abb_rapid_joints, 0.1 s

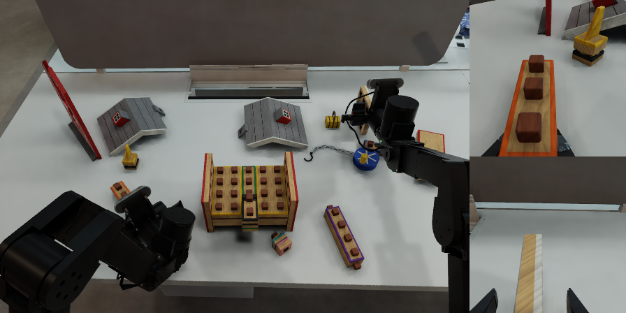R joints -2 143 104 26 -3 -1, 696 -318 84, 97 2 -26, 2 -100 0, 47. L joints -28 123 43 45 -64 -32, 411 263 19, 73 63 -26, 65 -76 0, 31. Camera -1 -1 701, 64 4 -77, 2 -100 -3
T_ROB_R: MoveAbsJ [-2.3,143.5,103.8,25.7,-3.0,-0.9], vmax, fine, tool0;
T_ROB_R: g_MoveTo 46.7;
T_ROB_L: MoveAbsJ [-27.7,122.6,43.0,44.5,-64.4,-32.5], vmax, fine, tool0;
T_ROB_L: g_MoveTo 31.4;

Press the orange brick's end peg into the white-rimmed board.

T_ROB_R: MoveAbsJ [-2.3,143.8,104.0,25.3,-3.1,-1.0], vmax, fine, tool0;
T_ROB_R: g_MoveTo 45.4;
T_ROB_L: g_MoveTo 0.0;
